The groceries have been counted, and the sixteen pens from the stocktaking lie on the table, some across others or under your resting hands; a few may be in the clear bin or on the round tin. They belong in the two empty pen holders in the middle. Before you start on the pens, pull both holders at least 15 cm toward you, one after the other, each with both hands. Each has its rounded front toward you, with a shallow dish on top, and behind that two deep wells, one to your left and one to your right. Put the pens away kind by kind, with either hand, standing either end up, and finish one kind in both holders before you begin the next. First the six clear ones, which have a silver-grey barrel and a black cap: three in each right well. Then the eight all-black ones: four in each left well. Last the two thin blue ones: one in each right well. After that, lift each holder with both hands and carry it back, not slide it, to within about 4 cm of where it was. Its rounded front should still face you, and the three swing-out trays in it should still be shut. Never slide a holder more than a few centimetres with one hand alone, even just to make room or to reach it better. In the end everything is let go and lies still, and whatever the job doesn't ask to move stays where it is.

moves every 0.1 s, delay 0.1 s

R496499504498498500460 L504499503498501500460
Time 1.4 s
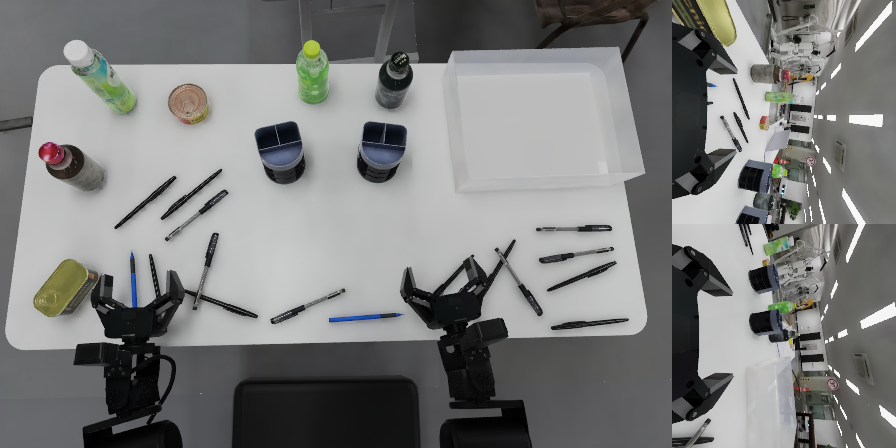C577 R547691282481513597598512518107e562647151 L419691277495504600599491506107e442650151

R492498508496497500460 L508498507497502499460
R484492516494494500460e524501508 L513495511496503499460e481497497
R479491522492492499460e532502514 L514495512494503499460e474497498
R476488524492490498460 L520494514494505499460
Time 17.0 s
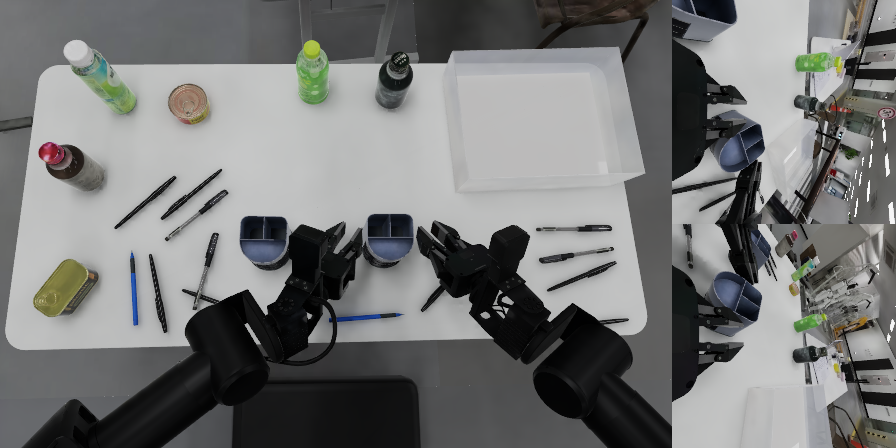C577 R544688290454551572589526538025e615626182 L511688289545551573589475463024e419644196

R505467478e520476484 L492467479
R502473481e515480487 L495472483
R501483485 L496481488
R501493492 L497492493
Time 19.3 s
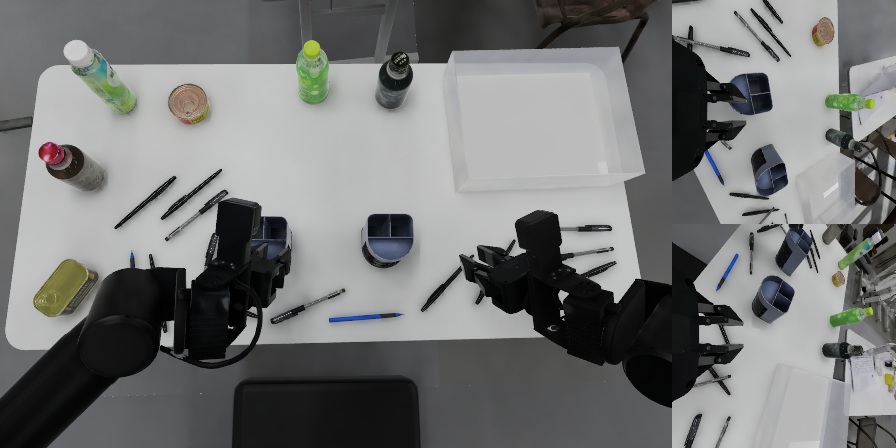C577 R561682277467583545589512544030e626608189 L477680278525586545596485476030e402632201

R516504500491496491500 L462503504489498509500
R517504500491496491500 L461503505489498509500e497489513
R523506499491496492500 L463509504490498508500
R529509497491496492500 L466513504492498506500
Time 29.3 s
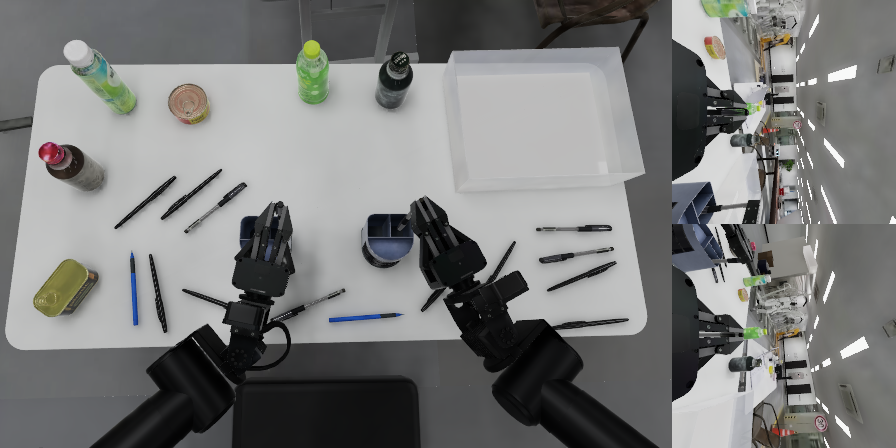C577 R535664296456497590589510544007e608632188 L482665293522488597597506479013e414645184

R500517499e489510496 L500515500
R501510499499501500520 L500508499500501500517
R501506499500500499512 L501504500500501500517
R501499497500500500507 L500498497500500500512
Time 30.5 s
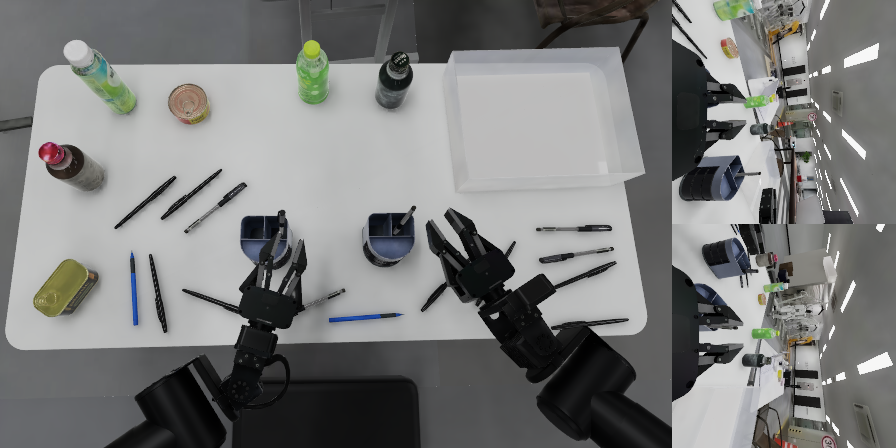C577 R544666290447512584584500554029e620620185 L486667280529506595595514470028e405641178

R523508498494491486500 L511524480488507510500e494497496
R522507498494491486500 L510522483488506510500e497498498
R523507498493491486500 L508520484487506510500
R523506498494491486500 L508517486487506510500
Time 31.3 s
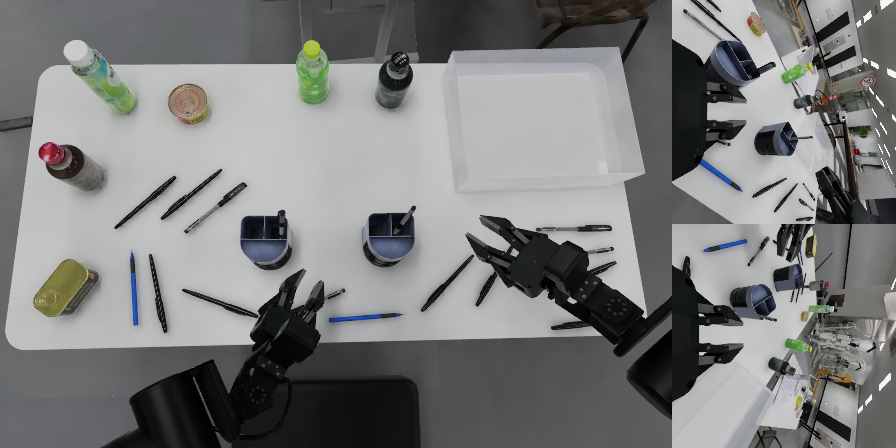C577 R560673288438547563563483576029e630600188 L493684268537548580582523448028e402638181

R523506500494491486500 L506506495489506510500
R524507499494492486500 L506504497489506509500
R525505500494492486500 L505503498489506509500
R524506499494491486500 L504502498489506509500
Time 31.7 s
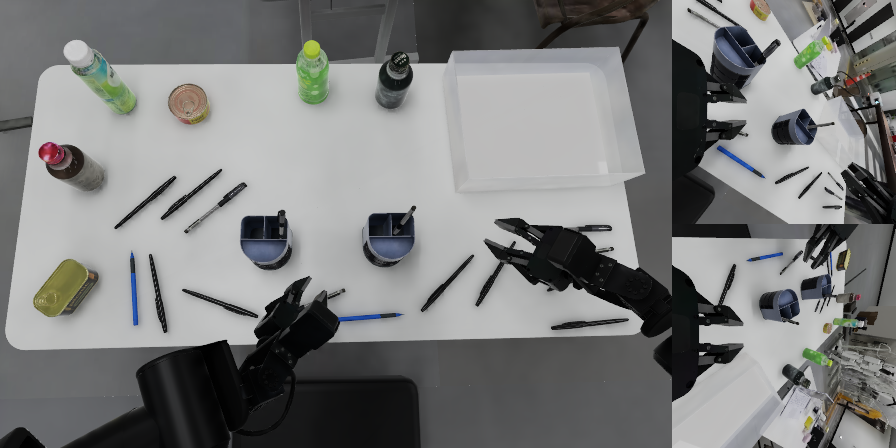C577 R570677286443567547545478586029e631596190 L495689264534569564572524435028e406639190

R524506500494491487500 L504502499489506509500
R524507499494492487500 L504502500488506510500
R523508499494492487500 L504502500488506510500
R521508498494491486500 L504500501489506509500
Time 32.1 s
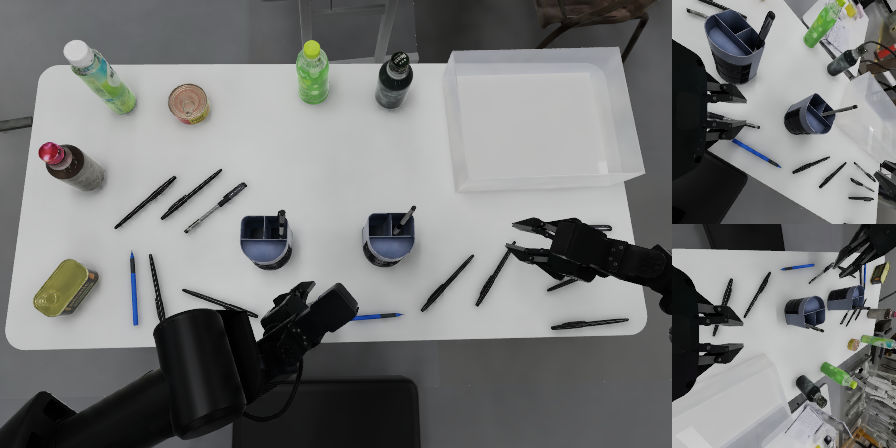C577 R578680286451580535531478592029e630595192 L496692262529583548564521426028e413640199

R521508499494491486500 L502501501489506509500
R521507498493491487500 L502501501488506510500e515476546
R522508498493492487500 L501501503488506511500e512466552
R524509498494492487500 L498500506489506512500
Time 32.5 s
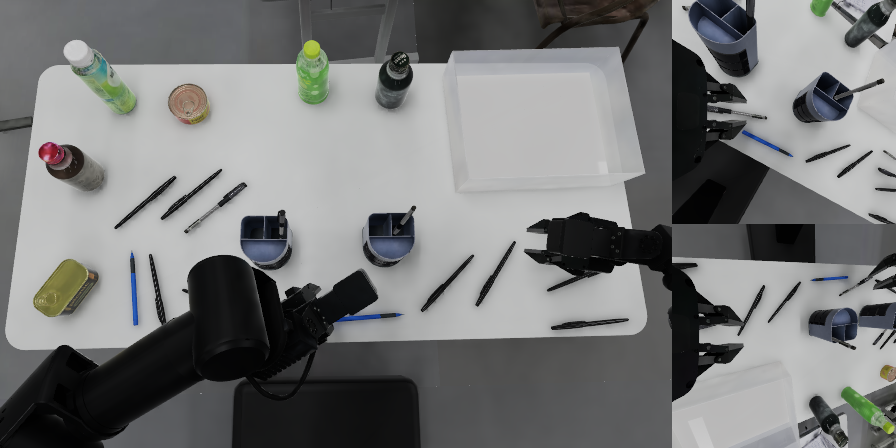C577 R589684285467592520511482598029e629597196 L497693259520594526553512416028e423635215

R525510497493491487500 L499500505490506511500
R529511497494492488500 L499500503491505510500
R531512497495493490500 L499500502492505508500e517469529
R532512495495494491500 L499501503493504507500
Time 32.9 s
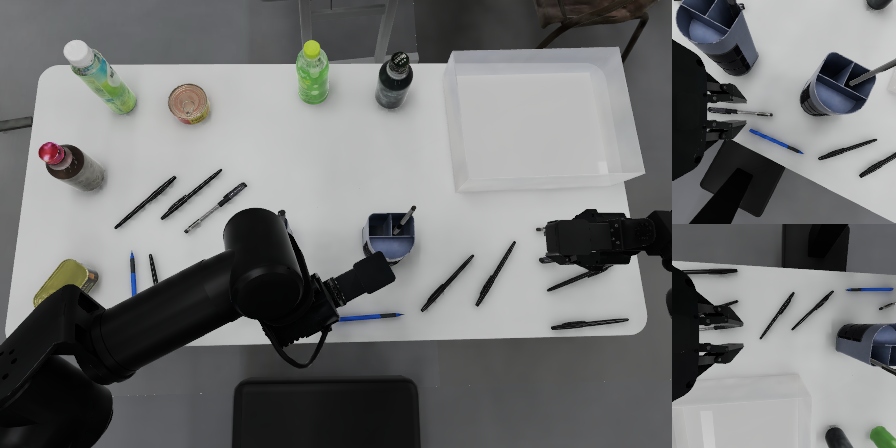C577 R600688284483598510495490599029e627599200 L497694260509599510545505411028e429624230

R519508497497497495500 L498500503497503505500
R515507498497498496500e497507501 L500500500498502503500
R517507497497497495500 L499501498497501502500e502483511
R517508496497498496500 Le502480512
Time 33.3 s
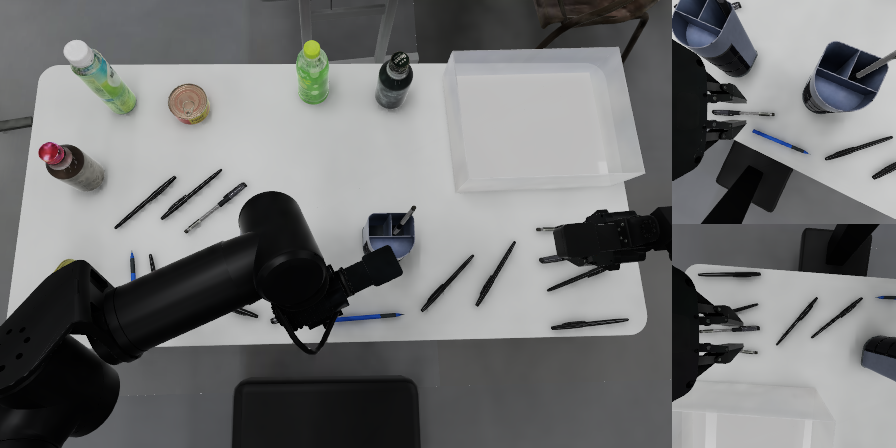C577 R608691283492600505488494599029e626601202 L497694260503600504542502409028e433617235

R514506496498498497500 L497499503500501502500
R511505497498498497500 L497500501499501502500
R509504498498499497500
R508504498 L500501499499501501500e502484508
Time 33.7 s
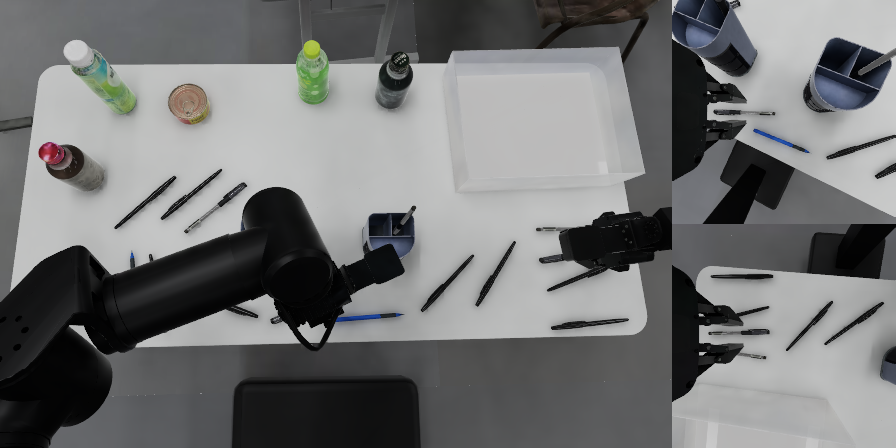C577 R614693283497600502485497599029e625602202 L497694260502600502541501409028e434612238

R507504498499499498500 Le503479510
R508504497498499497500 L497499503500501502500
R507504498498499498500
R505502498
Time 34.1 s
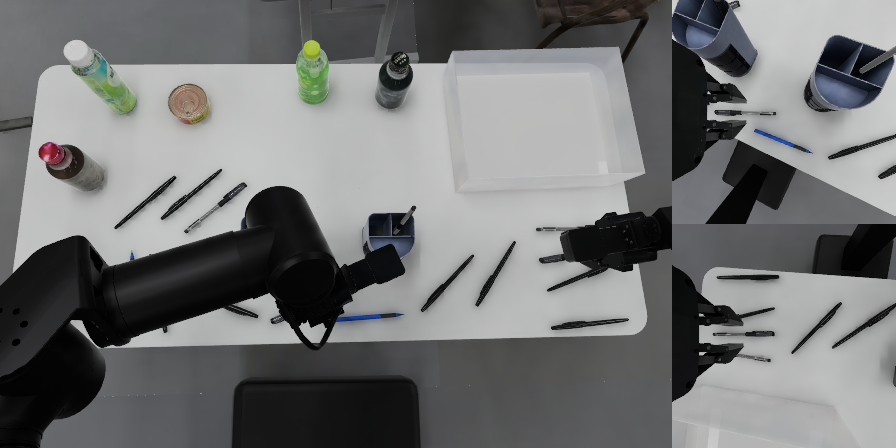C577 R616694282500600501483499599029e625602203 L497694260500600502540501408028e434608241

R503501498 Le503483507
R501501498 Le503484507
R501501498 L497499503
R501501498
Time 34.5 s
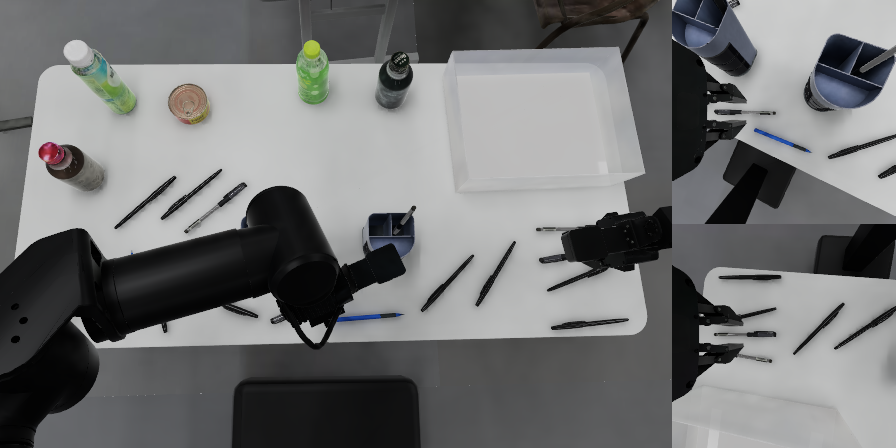C577 R617694282500600501483499599029e624602203 L497694260500600501540501408028e434605242

R501501498
hold
hold
hold
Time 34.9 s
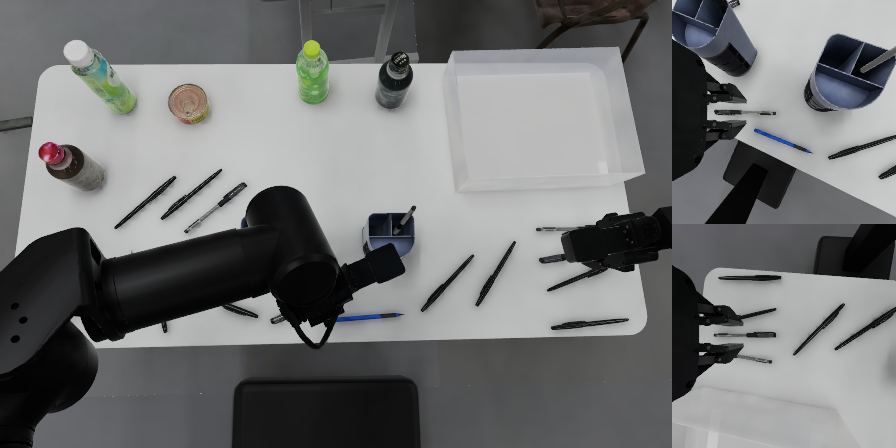C577 R617694282500600500483500599029e624602203 L497694260500600501540501408028e434605242

hold
hold
hold
R495505499 L505505501
R490510499 L509511503
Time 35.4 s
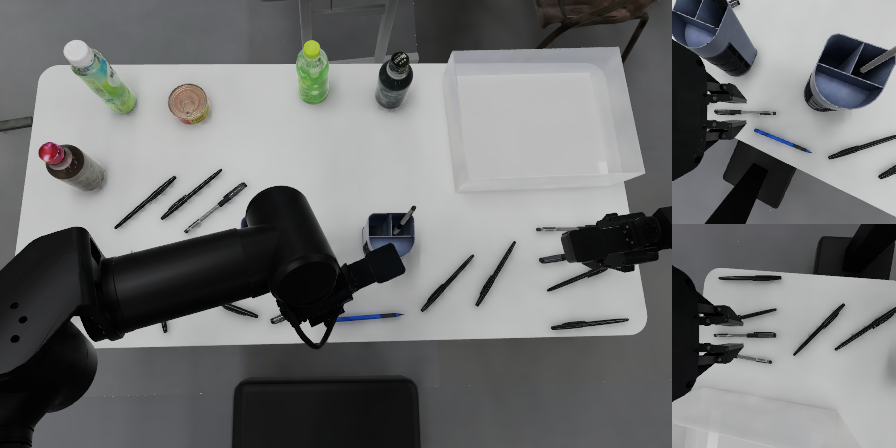C577 R617695282500600500484500599029e624603204 L497694260501600501540500408028e435604242

R480519497 L515519505500501501500
R474524496 L519526505e531502501
R475525495 L518526503e528503499
R480524496500498501500 L510523506
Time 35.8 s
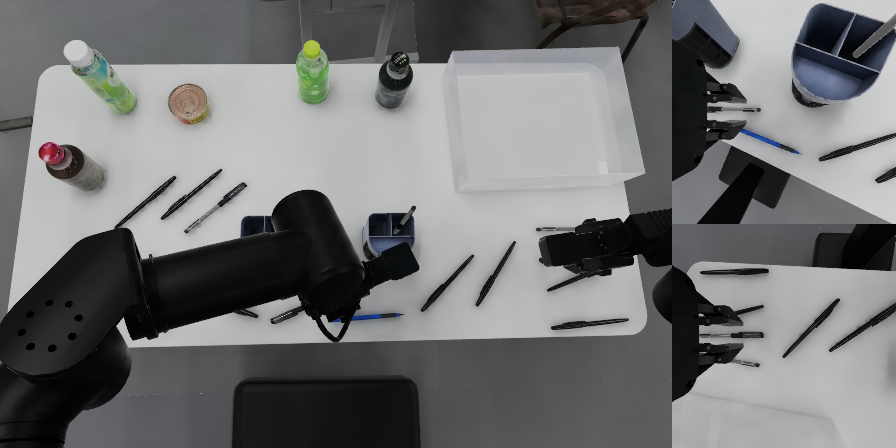C577 R611702281501600500484500599029e622606204 L504702262501600500539500408028e443606242

R489520498 L504519503
R496517499 L501516499
R499510500500500500482 L499511500499500500482
R499506499500500500482 L499506500500500500482
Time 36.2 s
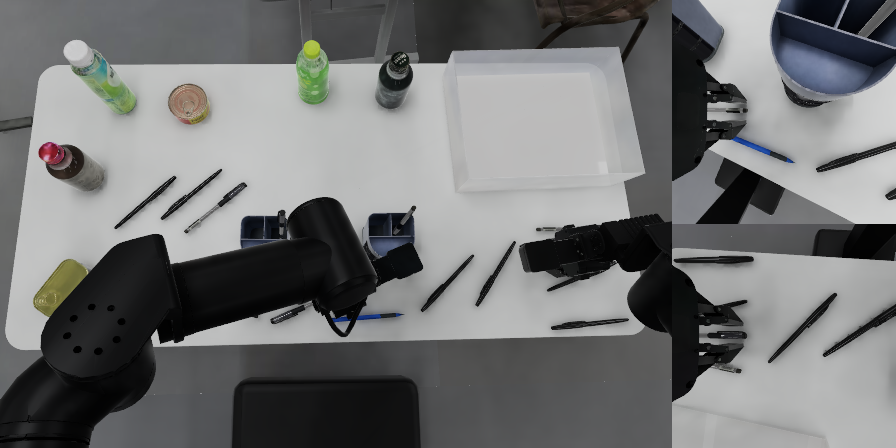C577 R607709280500600500483500598026e620610205 L506709263500600500539500408026e449608242

R499503500500500500483 L498502501500500501483
R499502500500500500492 L499501500500499501492
R499502500500500500493
R499502500500500500494
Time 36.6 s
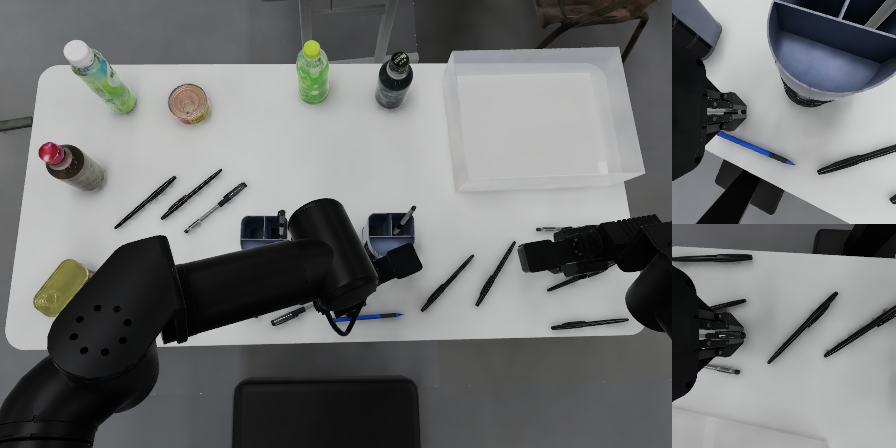C577 R607709280500600500483500598013e620610206 L506710263500600500539500408008e450608241

R499502500500500500494
R499502500
R499501500500500500487 L499500500500500500492
R499500499 L499499500500500500492
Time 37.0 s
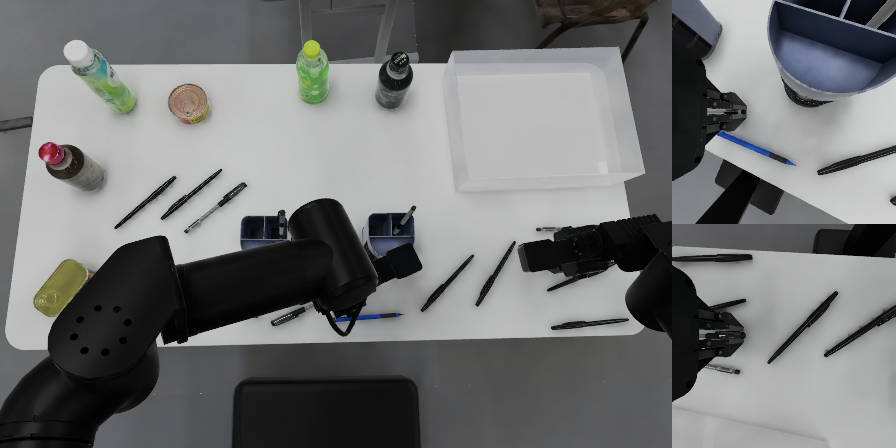C577 R607709280500600500483500599013e620610206 L506710263500600500540500408007e449608241

R498492499 L500490500500500499493
R498484499 L499481501
R491477501502502505490 L496475504504498495493
R483473502503504509490 L493474506507497491493
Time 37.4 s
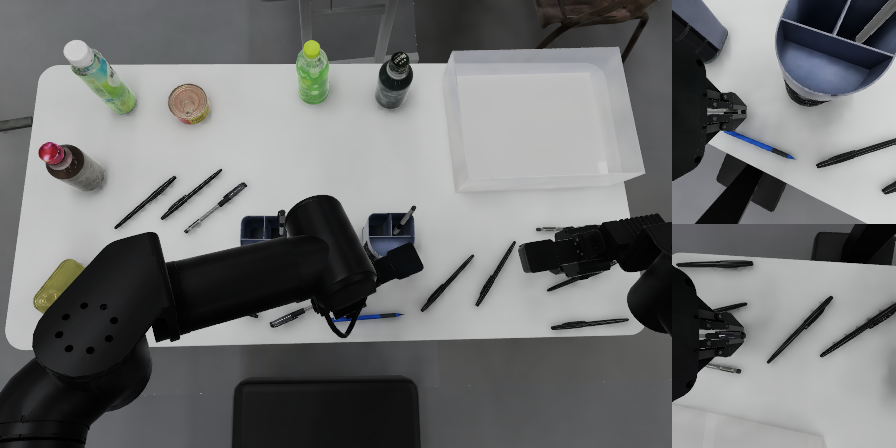C577 R606707280500600499483501599013e621609205 L506706262500600500540500408007e448607242

R475473501504506513490 L487475506508495487493
R468474501505507517490 L487475506509495484493
R468475499505507517490 L484476505509494483493
R468475499505508517490 L484476504509494483493
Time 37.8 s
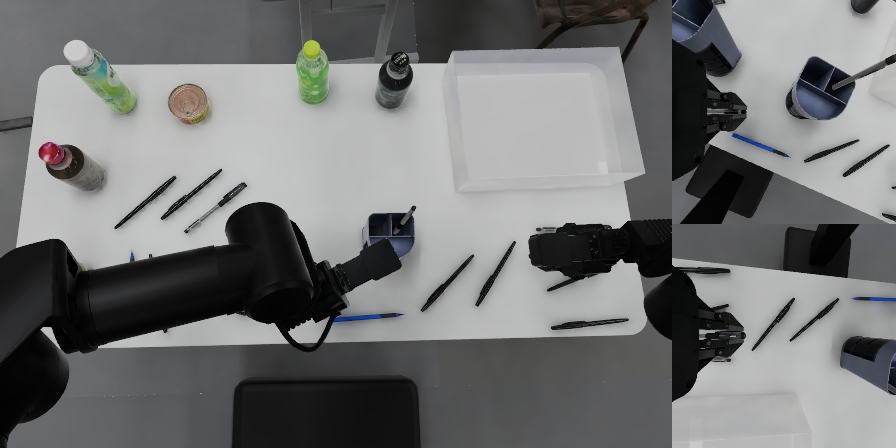C577 R594695280478597506494493600013e625604200 L502695266520597515546504411007e424606239

R467474499504508517490 L484476504509494484493
R468474499504507517490 L485475503509494484493
R468475500505507517490 L485476503509495484493e453503465
R468475499504508517490 L484477503509495484493e457503463
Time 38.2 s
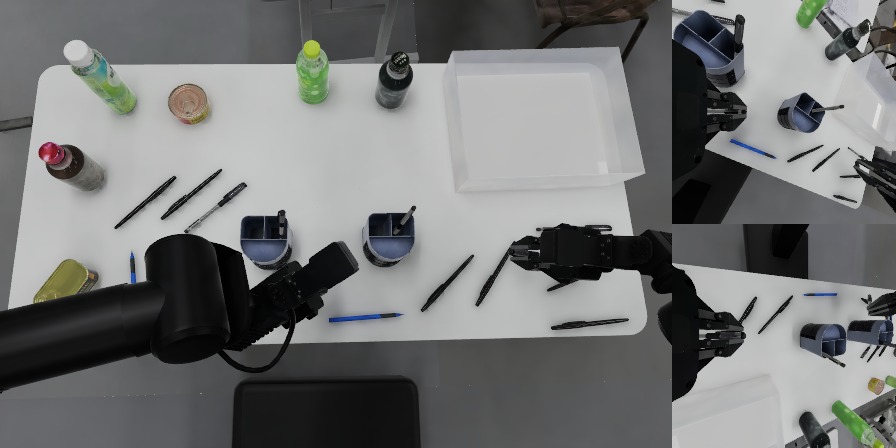C577 R580685280455588515508487599013e628600195 L497684269540586532555506416007e403606228

R467475498504508517490 L484477502509494484493
R467475498505507517490e504496488 L484477502509494484493
R467476497504507517490e503498489 L484477502509494484493
R466476497503507517490 L484478502509494484493
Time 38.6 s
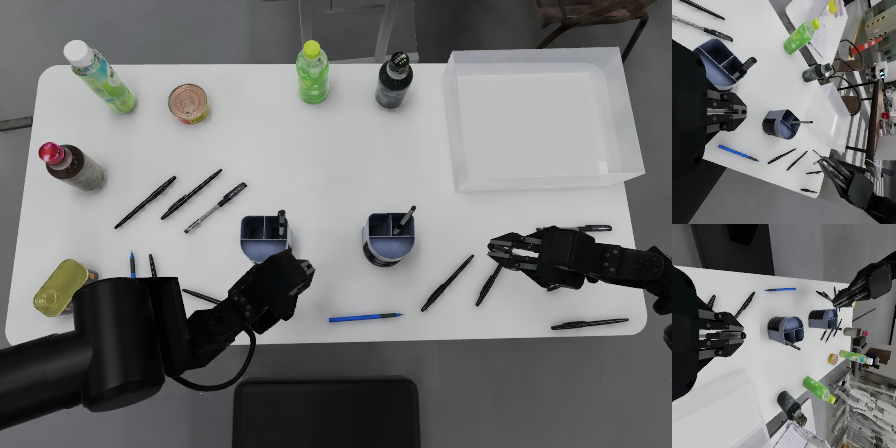C577 R566674280436572527524486596013e630597191 L491673271555568548562505422007e388605213

R466475498504507517490 L484478502509494484493
R466475498505508517490 L484479502508494484493
R467476497504508517490 L484479502508495485493
R466476497503507517490 L484480502509495485493
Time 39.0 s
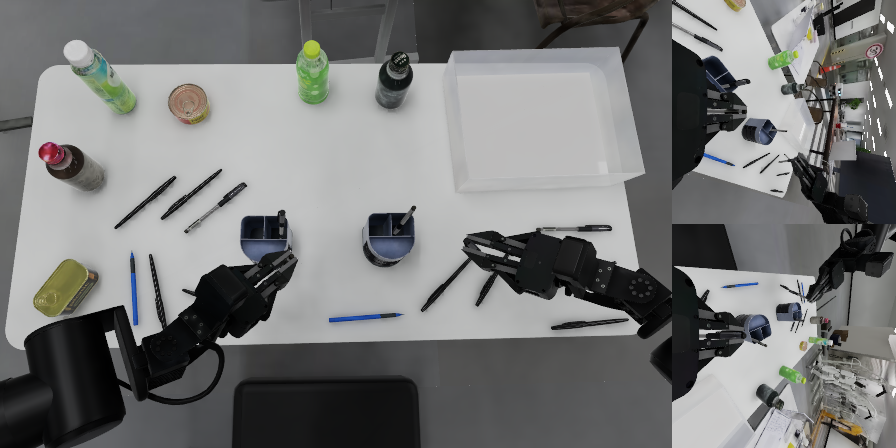C577 R552664280424552539539488591013e631597188 L486662273564545562569500428007e381604201

R466475498504507517490 L483480503509494485493
R464474497504507518490 L483482502508494485493
R464474497504507519490 L484480503508494484493
R464474498504507519490 L485481503509494484493
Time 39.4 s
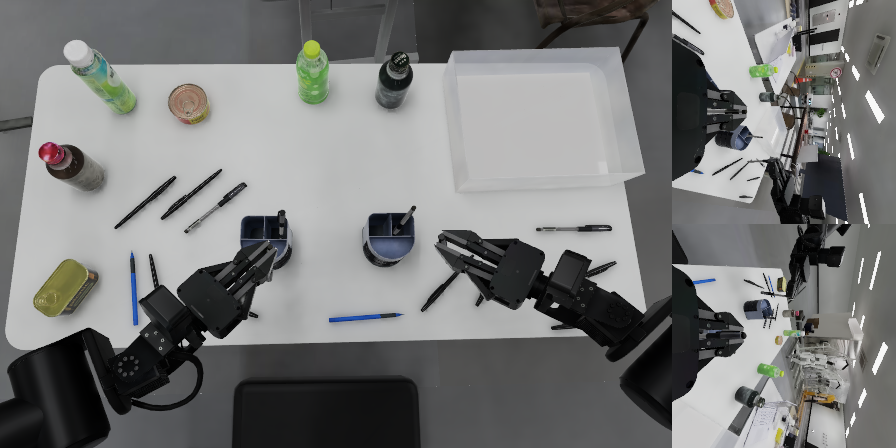C577 R539653279419530550551495586013e629602186 L479651275566520572574494434007e378605194

R471481498503506514490 L488486502507496488493
R478485497502504511490 L492491501505497491493
R489491498501502506490 L496494500502499496493
R496497499e497507496
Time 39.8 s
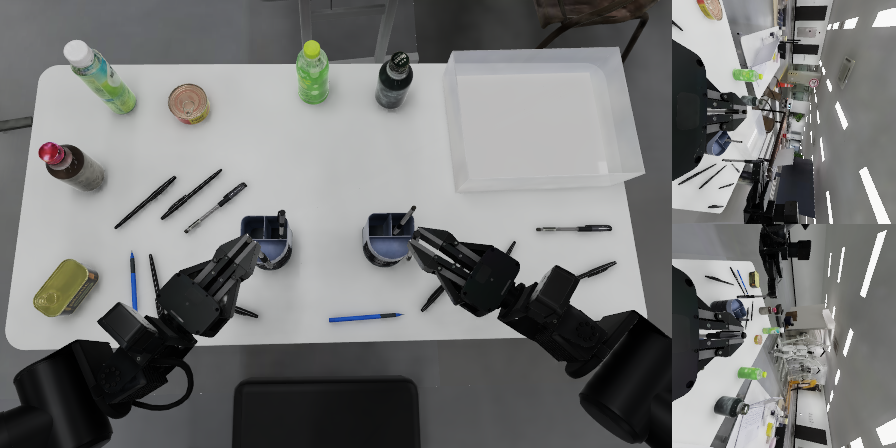C577 R529646278419513557558502581013e626610185 L475646276564502577577489437007e379608192

Re498504496 Le500503496
R499498499 Le501504497
R499498499
R499498500
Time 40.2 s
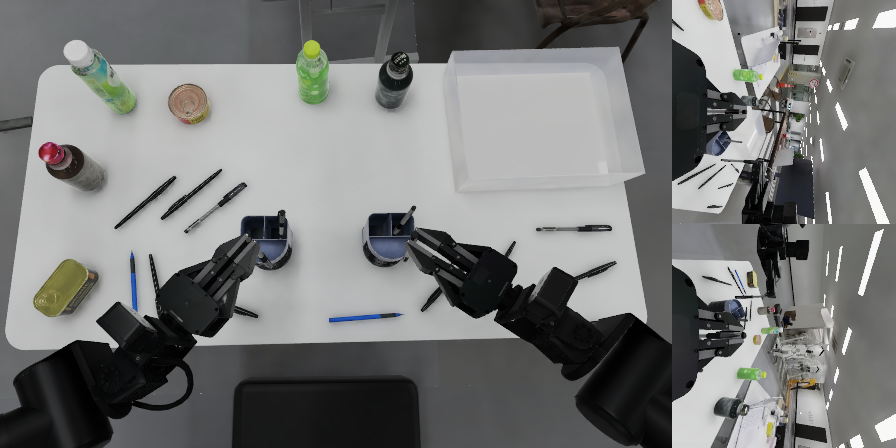C577 R528646278419513558558503581013e625611184 L475646276564502577577488437007e379608191

hold
hold
hold
hold
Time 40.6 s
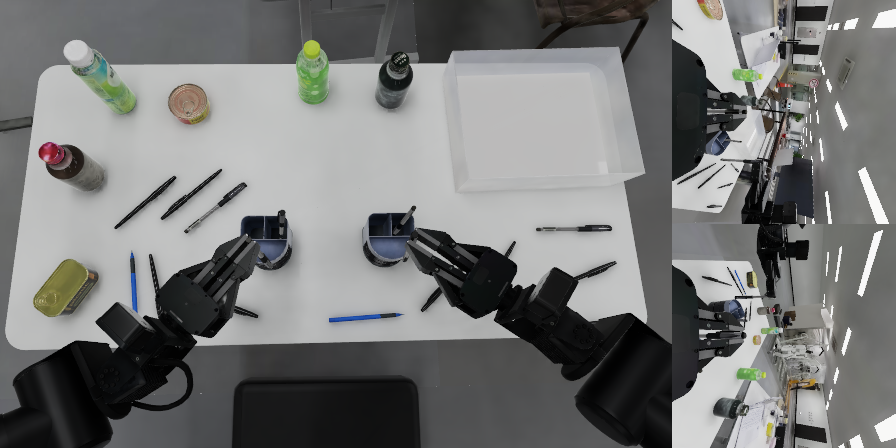C577 R528646278419512558558503581013e625611184 L475645276564502577577488437007e379608191

hold
hold
R500500507 L501501507
R500501514 L501502514
R502502526 L501502527
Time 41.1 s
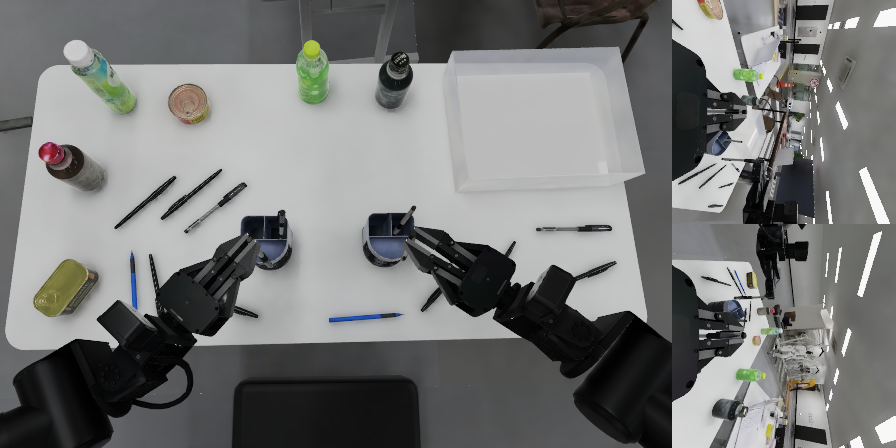C577 R528646279419512557558503582013e625612184 L475646277564503577577488437007e379608191

R503503533 L502502534
R503503535 L502502535
R502503533 L502502532
R501510521 L501510520
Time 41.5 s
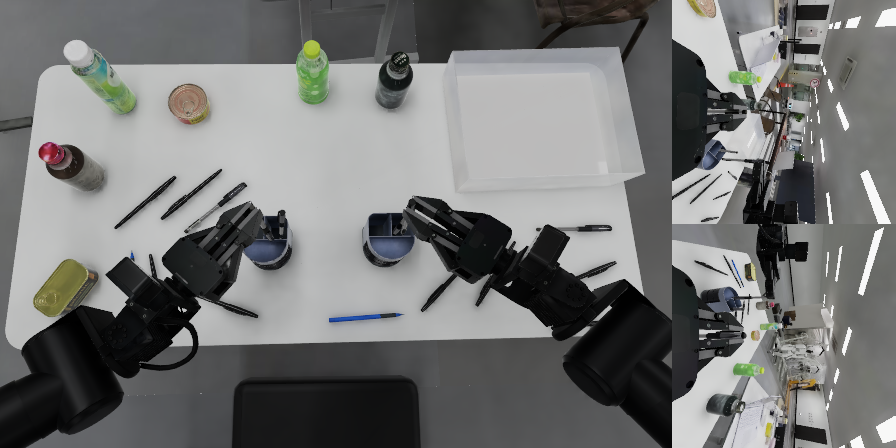C577 R528647291419512557558503582013e620619189 L475648289564503577576488437007e383612197

R501516510 L501516510
R501526502 L501525502
R501529500 L501530499
R500530501 L500531500e514521497
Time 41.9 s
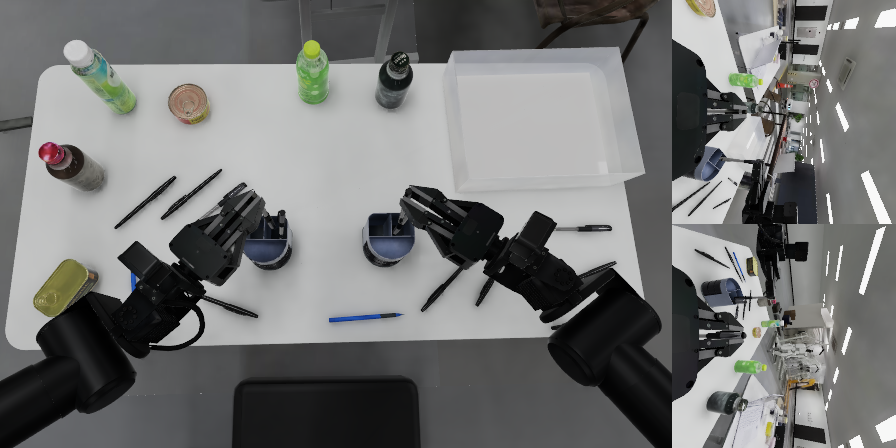C577 R528654295419512557558502581013e615624192 L475654294564502577577489437007e387617199

R499530502 L499530502e514521497
R498528503 L498527504
R498525504 L499525503
R500519502500500500506 L500518502500499499514
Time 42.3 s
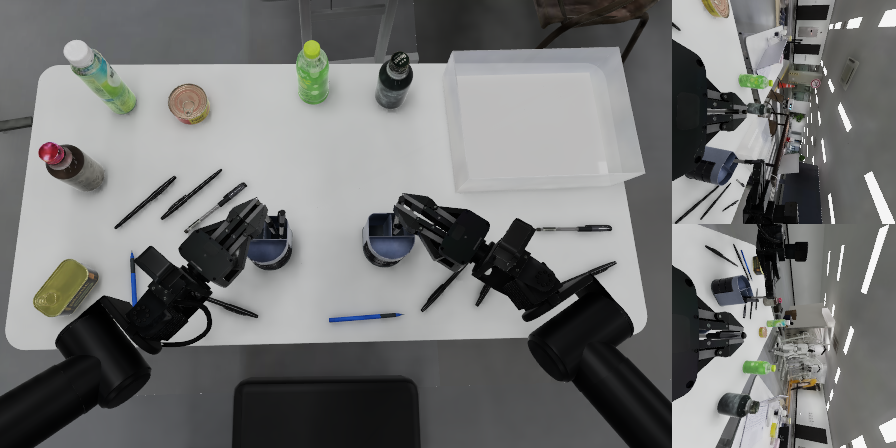C577 R527665296419512557558502581013e610629192 L474665294564502577577489437007e392623199

R501514501 L501514500
R501508500500500500516 L501507499500500500520
R500503500500500500516 L501503500500500500512
R501501500500500500512 L500500500500500500507
